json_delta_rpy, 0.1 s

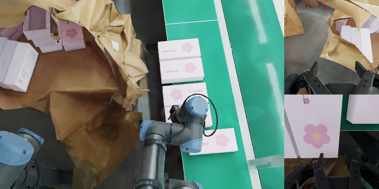R 295 -380 80, -4 25 -97, -98 -17 0, 53. L 372 540 426, 48 3 -87, 3 -100 -2, 87. Camera 55 -333 1228, 31 9 -95, 10 -99 -6

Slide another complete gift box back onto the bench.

{"right": {"position": {"x": 5.1, "y": 10.9, "z": 0.0}}}
